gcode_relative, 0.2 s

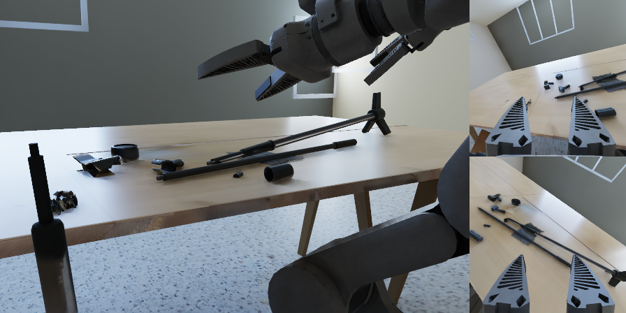R 369 -270 228, 76 0 -65, 31 -88 36, 118. L 366 257 200, 94 1 -34, -9 -96 -28, 119. Camera -95 773 206, 65 -74 -18, -75 -66 0

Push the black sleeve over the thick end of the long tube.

T1 G91 G1 X1.1 Y7.4 Z-4.5 A0.7 B0.0 C1.3 S79.0
